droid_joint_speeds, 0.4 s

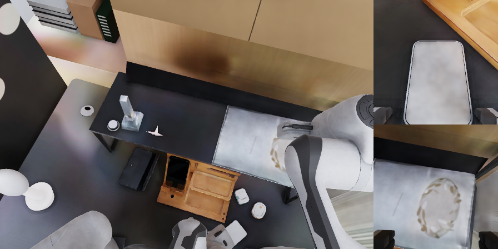R joints -1 -52 1 -152 0 114 45, 330 -313 433, 23 -1 -97, -2 -100 0, 78. L joints -139 32 44 -150 -15 155 -77, 68 -46 21, 30 27 -91, 65 -76 -1, 76. Camera 8 6 1133, 43 2 -90, 8 -100 1

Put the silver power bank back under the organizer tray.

[0.00, 0.00, 0.00, 0.00, 0.00, 0.00, 0.00, 0.00, -0.01, 0.00, 0.01, 0.00, -0.01, 0.00, 0.01, 0.03]
